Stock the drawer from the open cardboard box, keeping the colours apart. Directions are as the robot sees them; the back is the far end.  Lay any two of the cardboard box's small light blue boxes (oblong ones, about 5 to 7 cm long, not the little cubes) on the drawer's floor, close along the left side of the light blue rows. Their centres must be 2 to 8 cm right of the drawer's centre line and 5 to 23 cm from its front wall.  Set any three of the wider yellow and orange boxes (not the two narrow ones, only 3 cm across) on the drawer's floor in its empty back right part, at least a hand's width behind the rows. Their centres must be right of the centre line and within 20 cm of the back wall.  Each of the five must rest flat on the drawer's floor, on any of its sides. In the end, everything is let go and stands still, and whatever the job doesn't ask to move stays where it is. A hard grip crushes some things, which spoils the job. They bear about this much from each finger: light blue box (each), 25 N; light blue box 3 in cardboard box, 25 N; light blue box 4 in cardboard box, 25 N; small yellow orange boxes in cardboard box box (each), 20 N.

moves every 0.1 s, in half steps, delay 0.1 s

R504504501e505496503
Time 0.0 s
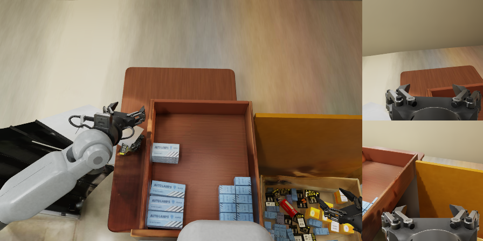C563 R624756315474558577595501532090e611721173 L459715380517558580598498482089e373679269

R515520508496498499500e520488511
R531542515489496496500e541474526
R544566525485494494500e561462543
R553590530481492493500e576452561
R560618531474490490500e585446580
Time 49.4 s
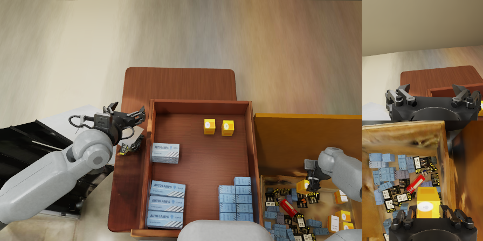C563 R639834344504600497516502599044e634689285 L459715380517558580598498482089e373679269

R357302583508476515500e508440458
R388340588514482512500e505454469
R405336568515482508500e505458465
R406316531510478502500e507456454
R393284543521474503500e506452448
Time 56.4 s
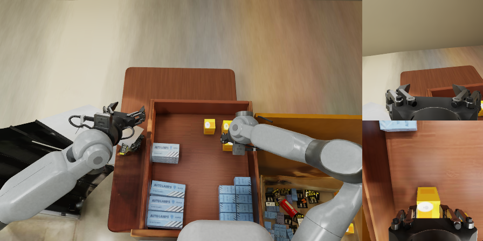C563 R551799380501597526400500503044e602668309 L459715380517558580598498482089e373679269

R502502500500500500516
R502502500500500500513
hold
hold
hold
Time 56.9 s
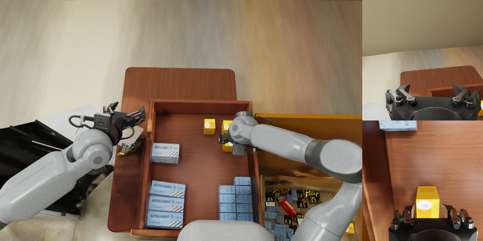C563 R552799380501597526400500503059e602666308 L459715380517558580598498482089e373679269

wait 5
R501462504e504480487
R503376506e509438456
R499302508e517408427
R494316513506500501500e515420431
R494402511506500501500e508460462
R499472504
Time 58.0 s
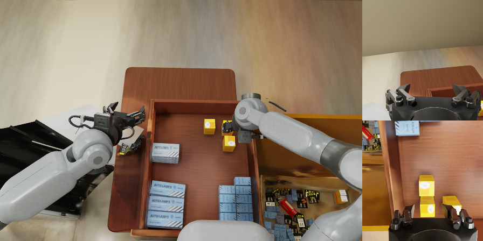C563 R552770379501597525400501503059e604655299 L459715380517558580598498482089e373679269

R500496498
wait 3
R506498501501504504500e509502494
R523498504502518510500e524506484
R550502506503538518500e542510471
R578508504502556526500e560516458
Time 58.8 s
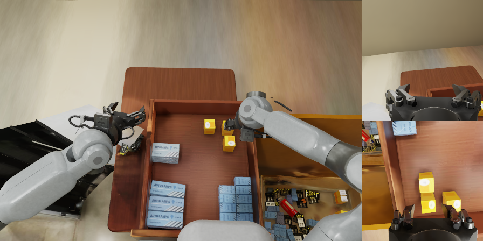C563 R553768380499596526400497508059e606654296 L459715380517558580598498482089e373679269

R601514500501570532500e576526443
R618522492500582536500e586536430
R630534478496592539500e589546421
R633550457492596542500e588556413
R628566437486598541500e585566410
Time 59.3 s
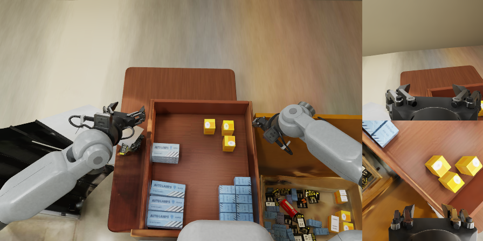C563 R580774378490595531437470572059e625662281 L459715380517558580598498482089e373679269

R611580418482596539500e575574409
R586588401476590538500e563578413
R556590392473582537500e552578421
R530584396473570533500e540574431
R506572408474554528500e530566445
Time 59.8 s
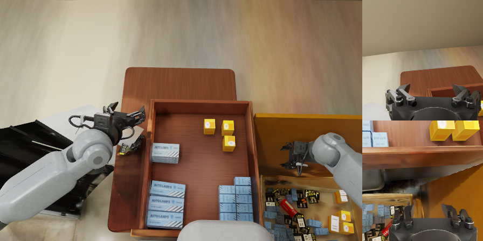C563 R602794356482596523518480596059e641678261 L459715380517558580598498482089e373679269

R495552430479538522500e520552458
R493532455486522514500e510534474
R495512481495510507500e504514487
R499504496
hold
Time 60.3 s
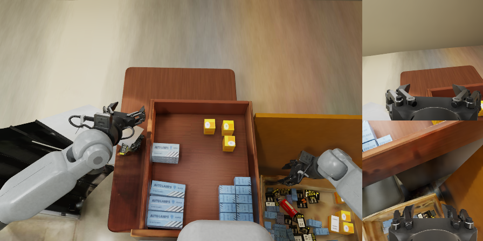C563 R602803344474595516542497591059e645688253 L459715380517558580598498482089e373679269

hold
hold
R502502500e499496504
R504512499496506503500e498494510
R510524500492512503500e495492521
R516538501490518504500e493492531
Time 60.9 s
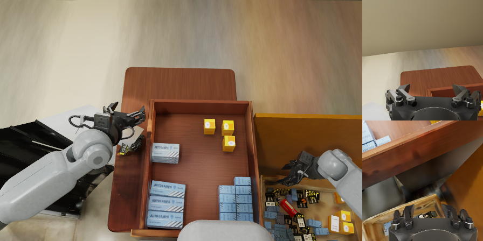C563 R602804344473595515545498589059e644687255 L459715380517558580598498482089e373679269

R520550501488524504500e490492542
R526564500485528506500e488496551
R531576501485532504500e485502561
R533588501484536502500e482510568
R530598497482538501500e479522574
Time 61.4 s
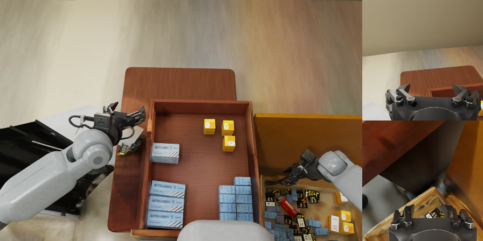C563 R607818345471595513566510574059e642687266 L459715380517558580598498482089e373679269

R532610495482540501500e476534579
R529620489482540499500e474546577
R529630479481540497500e471560573
R522632472481540495500e470570567
R520634462481538493500e469578558
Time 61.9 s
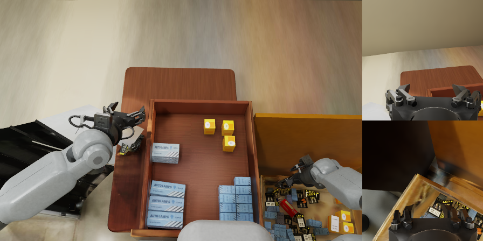C563 R614845345474596510589519542059e636697283 L459715380517558580598498482089e373679269

R513632453483536495500e469582547
R509628444483534495500e469584537
R506618436483530493500e472580527
R503602439485526494500e475572518
R500582445487522496500e480560511
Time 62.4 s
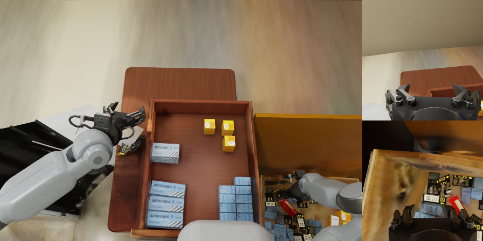C563 R617874334482598504598518508059e629715293 L459715380517558580598498482089e373679269

R501562455491516495500e485546506
R496538472495508497500e490528504
R496516488e496512501
R496504503
R499500504
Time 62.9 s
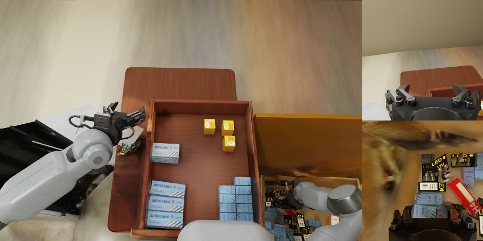C563 R618885326485599500599515498059e627723294 L459715380517558580598498482089e373679269

hold
hold
hold
R498510502500500502517
R501520504500498502517
R501526504500498500512
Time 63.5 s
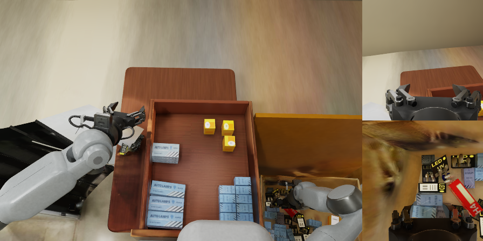C563 R618886327484599501599516498068e626724294 L459715380517558580598498482089e373679269

R498528502
R496528501
R496530501
R494532501
R494528501
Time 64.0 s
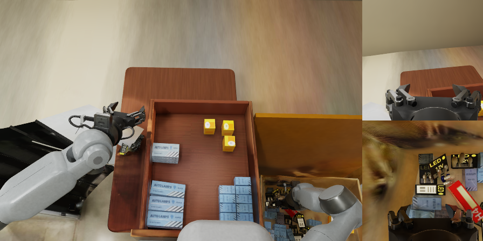C563 R618892327484599500599516498075e623730295 L459715380517558580598498482089e373679269

R494528499
R494530501
R494526501
R494520501
R496512501500498500495
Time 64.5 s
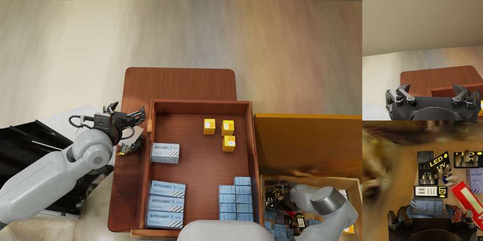C563 R618899327484599500599516498075e619737296 L459715380517558580598498482089e373679269

R496506501500498500495
R496502503500500500490
R498500502500500500490
R498500502500500500490
R500500500500500500490
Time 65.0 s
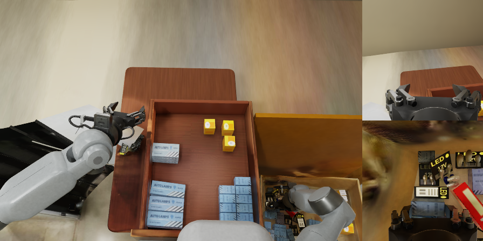C563 R617900327484599500599516499064e618738296 L459715380517558580598498482089e373679269

R500500500500500500490
R500500502500500500490
R500500502500500500495
R500500500500500500495
R500488502500500500495
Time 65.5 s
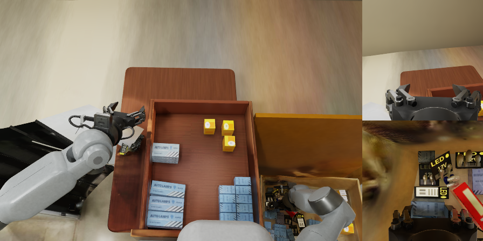C563 R617900327484599500599516499061e618738296 L459715380517558580598498482089e373679269

R502476502500500500505
R504478501
R506476501
R506472501
R507468503
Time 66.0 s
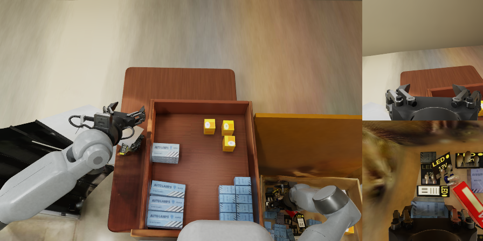C563 R617896327484599500599516499061e620734296 L459715380517558580598498482089e373679269

R508468501
R506470499
R506468499
R504468499
R504468501
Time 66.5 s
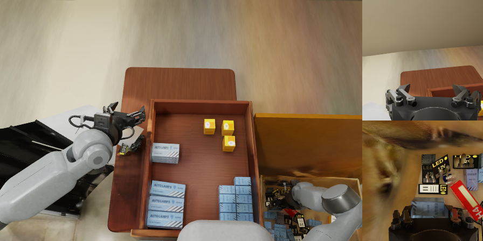C563 R617889327484599500599516499061e624727295 L459715380517558580598498482089e373679269

R504468499
R506466499
R506466499
R506466499e510466498
R504474499e504474501
